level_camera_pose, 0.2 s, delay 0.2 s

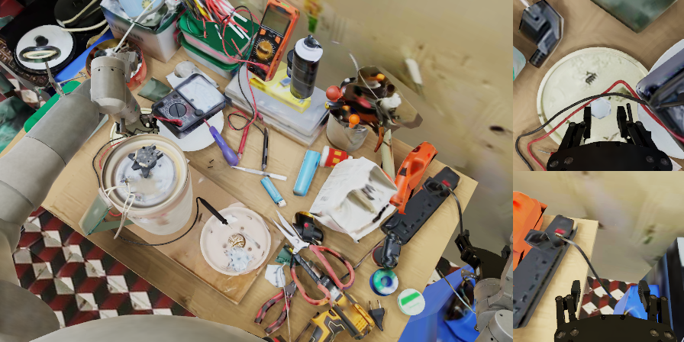R 438 852 233, 34 58 74, 91 -1 -41, 69. L -261 915 511, -1 99 17, 100 -1 10, 30. Camera 937, 0 91 42, 100 0 0
R609713308534558574591499459069 L435729378499599517600499510030

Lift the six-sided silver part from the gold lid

L434730378498599517599501510030
